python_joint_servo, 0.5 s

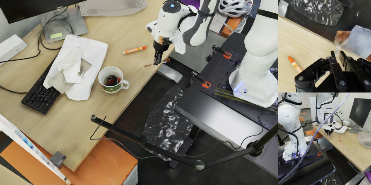R joints -17 21 23 -152 -46 176 19, 401 131 102, 9 9 -99, -50 87 4, 19. Camera -9 835 1183, 30 -41 -86, -81 -59 0
arm.servo_j([-0.293, 0.367, 0.397, -2.648, -0.803, 3.064, 0.334])
arm.gripper.move(0.019)

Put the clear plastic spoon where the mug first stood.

arm.servo_j([-0.536, 0.382, 0.465, -2.631, -0.746, 3.060, 0.110])
arm.gripper.move(0.000)
